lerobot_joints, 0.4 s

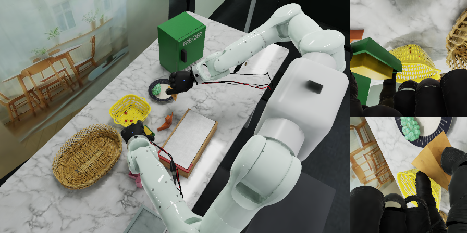R joints -27 -34 -7 -106 -67 8 13, 478 -129 125, 25 -5 -97, -73 -67 -15, 31, tips 1 -121 200, 0 -163 190, -9 -130 105, 7 -131 92, 23 -123 99. L joints 80 -51 -62 -96 51 -11 -21, 457 126 93, -10 -46 -88, 98 -21 0, 60, tips -44 106 208, -44 185 193, -21 130 100, -12 126 86, 11 123 92. Camera 24 545 1079, 32 -48 -82, -83 -55 0
{"right_j1.pos": -27.4, "right_j2.pos": -34.3, "right_j3.pos": -7.1, "right_j4.pos": -106.1, "right_j5.pos": -66.6, "right_j6.pos": 8.2, "right_j7.pos": 13.5, "right_grip.pos": 33, "right_thumb_x.pos": 1.0, "right_thumb_y.pos": -120.8, "right_thumb_z.pos": 200.2, "right_index_x.pos": 0.4, "right_index_y.pos": -162.9, "right_index_z.pos": 190.4, "right_middle_x.pos": -9.5, "right_middle_y.pos": -130.2, "right_middle_z.pos": 105.5, "right_ring_x.pos": 6.8, "right_ring_y.pos": -131.2, "right_ring_z.pos": 92.5, "right_little_x.pos": 23.3, "right_little_y.pos": -123.2, "right_little_z.pos": 99.1, "left_j1.pos": 80.1, "left_j2.pos": -50.7, "left_j3.pos": -61.6, "left_j4.pos": -96.2, "left_j5.pos": 51.0, "left_j6.pos": -11.3, "left_j7.pos": -20.5, "left_grip.pos": 63, "left_thumb_x.pos": -44.1, "left_thumb_y.pos": 105.8, "left_thumb_z.pos": 208.3, "left_index_x.pos": -44.2, "left_index_y.pos": 184.9, "left_index_z.pos": 192.9, "left_middle_x.pos": -20.7, "left_middle_y.pos": 129.5, "left_middle_z.pos": 99.8, "left_ring_x.pos": -11.7, "left_ring_y.pos": 125.7, "left_ring_z.pos": 85.6, "left_little_x.pos": 10.8, "left_little_y.pos": 122.6, "left_little_z.pos": 92.0}

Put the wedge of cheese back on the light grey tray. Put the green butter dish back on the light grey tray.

{"right_j1.pos": -26.4, "right_j2.pos": -32.2, "right_j3.pos": -9.0, "right_j4.pos": -110.8, "right_j5.pos": -70.2, "right_j6.pos": 2.7, "right_j7.pos": 8.4, "right_grip.pos": 12, "right_thumb_x.pos": 0.3, "right_thumb_y.pos": -120.3, "right_thumb_z.pos": 200.4, "right_index_x.pos": 0.3, "right_index_y.pos": -163.1, "right_index_z.pos": 190.5, "right_middle_x.pos": -9.5, "right_middle_y.pos": -130.3, "right_middle_z.pos": 105.4, "right_ring_x.pos": 6.8, "right_ring_y.pos": -131.2, "right_ring_z.pos": 92.5, "right_little_x.pos": 23.3, "right_little_y.pos": -123.2, "right_little_z.pos": 99.1, "left_j1.pos": 80.1, "left_j2.pos": -50.7, "left_j3.pos": -61.6, "left_j4.pos": -96.2, "left_j5.pos": 51.0, "left_j6.pos": -11.3, "left_j7.pos": -20.5, "left_grip.pos": 47, "left_thumb_x.pos": -44.1, "left_thumb_y.pos": 105.8, "left_thumb_z.pos": 208.3, "left_index_x.pos": -44.6, "left_index_y.pos": 185.4, "left_index_z.pos": 192.8, "left_middle_x.pos": -20.7, "left_middle_y.pos": 129.5, "left_middle_z.pos": 99.8, "left_ring_x.pos": -11.7, "left_ring_y.pos": 125.7, "left_ring_z.pos": 85.6, "left_little_x.pos": 10.7, "left_little_y.pos": 122.6, "left_little_z.pos": 91.9}
